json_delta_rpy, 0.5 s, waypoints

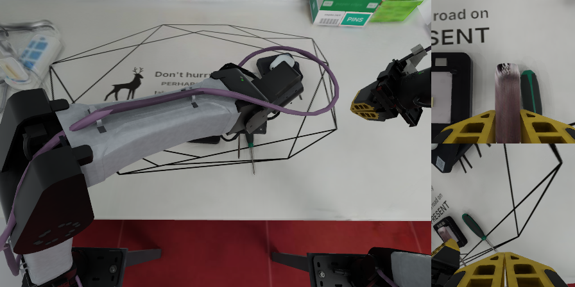R 318 -284 167, 26 38 -89, -52 -72 -46, 0. L 338 -50 79, 50 -3 -87, -3 -100 1, 16. Camera 54 2 555, 41 1 -91, 2 -100 0

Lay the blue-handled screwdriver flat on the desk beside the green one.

{"right": {"position": {"x": 0.0, "y": 0.0, "z": 0.2}, "rotation": {"roll": 0.0, "pitch": -0.1, "yaw": 0.0}}, "left": {"position": {"x": -29.2, "y": -68.2, "z": -20.2}, "rotation": {"roll": 2.6, "pitch": -1.6, "yaw": 3.2}, "grip": 0.00}}
